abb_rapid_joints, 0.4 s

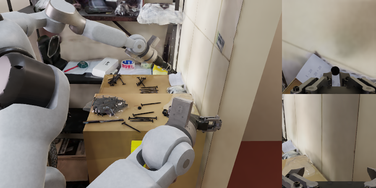R joints -104 58 70 133 43 -32 -22, 425 -334 198, 93 28 -24, 28 -96 -1, 102. L joints -21 -73 92 -47 -119 15 -10, 848 70 61, 75 -24 -62, -31 -95 0, 14. Camera -141 -630 595, 63 60 -49, 69 -72 1
T_ROB_R: MoveAbsJ [-104.1,57.6,69.9,133.5,42.8,-32.2,-22.4], vmax, fine, tool0;
T_ROB_R: g_MoveTo 101.8;
T_ROB_L: MoveAbsJ [-21.5,-73.3,91.6,-47.3,-119.2,15.5,-10.2], vmax, fine, tool0;
T_ROB_L: g_MoveTo 13.6;

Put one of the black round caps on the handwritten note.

T_ROB_L: MoveAbsJ [-17.1,-77.0,90.5,-37.8,-117.3,16.0,-6.0], vmax, fine, tool0;
T_ROB_L: g_MoveTo 0.0;
